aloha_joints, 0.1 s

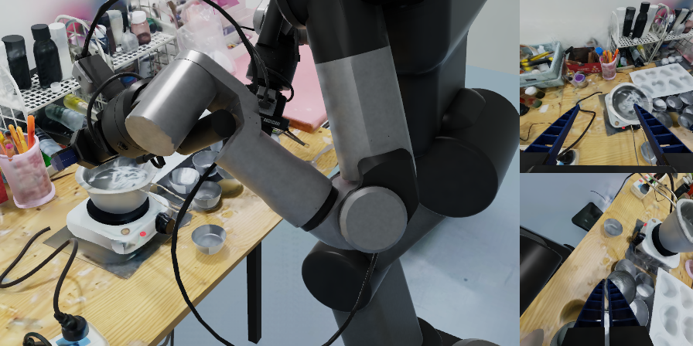R joints -61 -48 91 -113 -53 28 -120, 232 45 66, -2 64 -77, 89 37 28, 5. L joints 17 15 36 -143 -125 -78 -64, 334 321 228, 78 -20 -60, -25 -97 -1, 102. Camera -274 895 746, 39 -72 -58, -88 -48 0
[0.289, 0.257, 0.621, -2.492, -2.187, -1.367, -1.123, 1.00, -1.062, -0.836, 1.581, -1.975, -0.932, 0.490, -2.091, 0.05]

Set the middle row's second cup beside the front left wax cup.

[0.289, 0.257, 0.621, -2.492, -2.187, -1.367, -1.123, 1.00, -1.034, -0.813, 1.565, -1.991, -0.889, 0.516, -2.060, 0.00]
